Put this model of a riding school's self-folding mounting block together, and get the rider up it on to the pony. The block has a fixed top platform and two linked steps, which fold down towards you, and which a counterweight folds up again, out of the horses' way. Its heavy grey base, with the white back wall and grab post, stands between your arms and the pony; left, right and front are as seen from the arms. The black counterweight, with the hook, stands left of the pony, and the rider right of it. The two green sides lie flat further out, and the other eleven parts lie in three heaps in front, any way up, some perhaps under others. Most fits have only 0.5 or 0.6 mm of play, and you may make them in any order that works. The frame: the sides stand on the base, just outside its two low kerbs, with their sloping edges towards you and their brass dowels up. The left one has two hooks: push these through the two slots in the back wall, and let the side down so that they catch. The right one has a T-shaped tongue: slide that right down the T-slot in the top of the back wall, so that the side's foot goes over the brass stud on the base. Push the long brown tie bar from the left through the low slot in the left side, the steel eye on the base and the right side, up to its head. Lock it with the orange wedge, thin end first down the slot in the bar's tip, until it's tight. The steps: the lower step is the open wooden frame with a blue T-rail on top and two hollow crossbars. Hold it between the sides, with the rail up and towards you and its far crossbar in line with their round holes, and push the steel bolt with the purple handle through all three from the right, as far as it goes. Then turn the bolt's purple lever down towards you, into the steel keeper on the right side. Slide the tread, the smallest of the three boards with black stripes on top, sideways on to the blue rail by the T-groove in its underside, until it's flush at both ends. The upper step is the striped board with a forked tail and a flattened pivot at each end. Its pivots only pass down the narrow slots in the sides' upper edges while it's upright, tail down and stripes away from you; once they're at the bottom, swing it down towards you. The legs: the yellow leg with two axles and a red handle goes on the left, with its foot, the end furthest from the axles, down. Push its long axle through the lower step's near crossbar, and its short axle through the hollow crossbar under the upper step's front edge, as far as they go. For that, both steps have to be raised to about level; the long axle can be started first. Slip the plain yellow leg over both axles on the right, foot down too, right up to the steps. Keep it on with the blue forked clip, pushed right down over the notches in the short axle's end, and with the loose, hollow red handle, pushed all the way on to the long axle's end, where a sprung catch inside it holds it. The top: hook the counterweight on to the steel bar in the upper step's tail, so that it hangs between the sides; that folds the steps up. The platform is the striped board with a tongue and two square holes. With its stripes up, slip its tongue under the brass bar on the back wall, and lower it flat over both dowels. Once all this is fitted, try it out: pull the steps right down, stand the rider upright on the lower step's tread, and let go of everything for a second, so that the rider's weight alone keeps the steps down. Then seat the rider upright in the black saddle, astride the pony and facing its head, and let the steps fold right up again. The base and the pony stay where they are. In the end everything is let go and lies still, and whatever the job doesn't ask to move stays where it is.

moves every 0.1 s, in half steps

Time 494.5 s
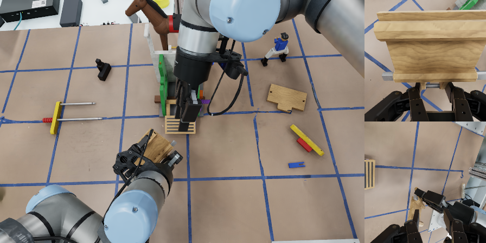C565 R496625306479583448520452415043 L486662294507586551571460558041

L531488498511508507490
L529488498511508507490
L527490499508508507490
L527490499508508507490
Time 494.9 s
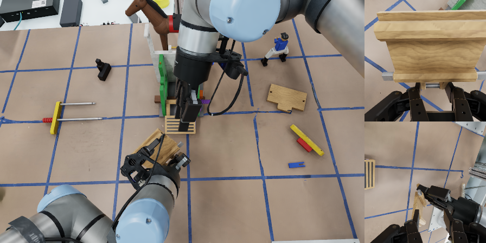C565 R496625306479583448520452415043 L489660293506584555574460553041

L527490499508508507490
L525490500508508507490
L524490498508506507490
L522492499508506507490
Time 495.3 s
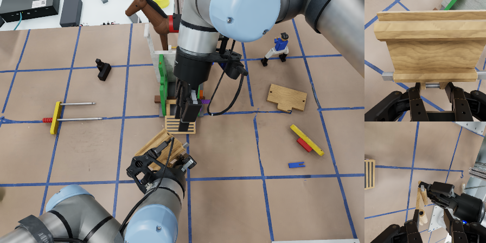C565 R496625306479583448520452415043 L492659293506582557577460550041

L520492498507506505490
L518492499507506505490
L516492500506504503490
L514494501505504504490
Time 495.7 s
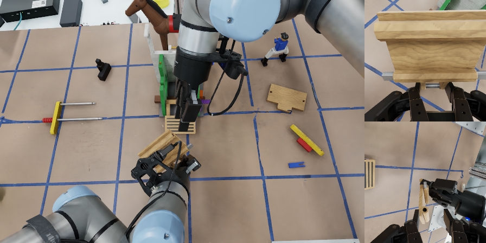C565 R496625306479583448520452415043 L494659292505580559579460547041

L514494501504504502490
L512494500504504502490
L512496500
L510496501504504502490
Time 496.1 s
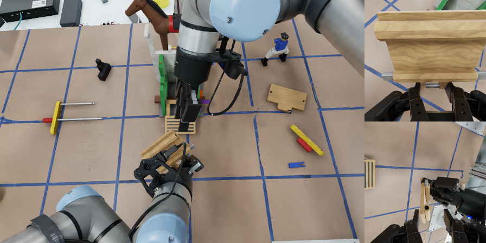C565 R496625306479583448520452415043 L495658292505580560580461545041

L510496501
L510496501
L509496500504502502490
L509496500
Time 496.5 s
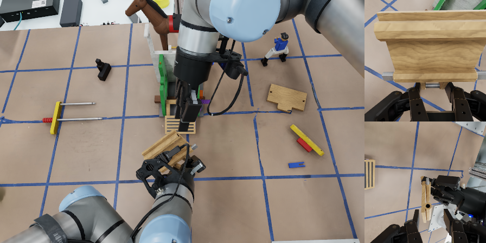C565 R496625306479583448520452415043 L496658292505579561581461544041

L509496500504502502490
L509494500
L510494501504502502490
L510494501504504502490
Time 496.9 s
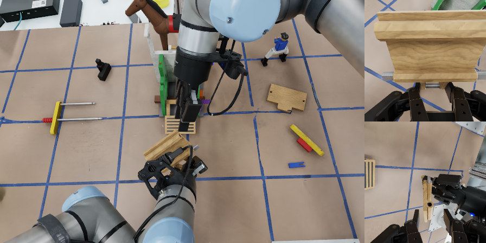C565 R496625306479583448520452415043 L497658292505578562582461543041

L507496501
L505498502
L505498502
hold
